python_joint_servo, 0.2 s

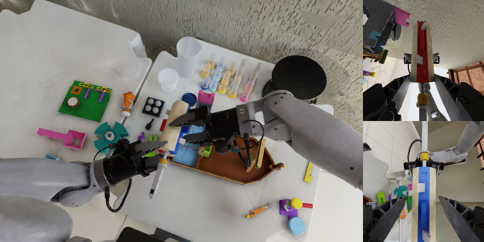R joints -11 -53 -17 -92 -19 -51 -5, 304 96 308, -36 89 -29, 9 34 94, 64. L joints 77 -10 -7 -118 -137 5 -62, 249 101 313, 59 -78 22, 9 34 94, 46. Camera 100 12 897, 37 13 -92, 34 -94 0
right.servo_j([-0.193, -0.919, -0.292, -1.606, -0.339, -0.894, -0.079])
right.gripper.move(0.064)
left.servo_j([1.349, -0.170, -0.119, -2.065, -2.396, 0.088, -1.078])
left.gripper.move(0.046)

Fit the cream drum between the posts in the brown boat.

right.servo_j([-0.196, -0.932, -0.294, -1.608, -0.337, -0.885, -0.077])
left.gripper.move(0.000)
